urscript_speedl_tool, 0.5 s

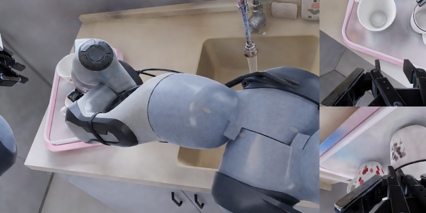R -467 739 573, -52 77 36, -63 -6 -78, 7. L -621 644 596, 19 96 21, 34 14 -93, 43. Camera 856, -26 81 52, 95 31 0

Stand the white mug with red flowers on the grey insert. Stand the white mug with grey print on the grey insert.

speedl(in_tool([0.000, -0.001, -0.001, 0.00, 0.00, -0.01]), a=5) # right
rq_move(132) # right
speedl(in_tool([0.001, 0.001, -0.001, 0.00, 0.00, 0.00]), a=5) # left
rq_move(132) # left
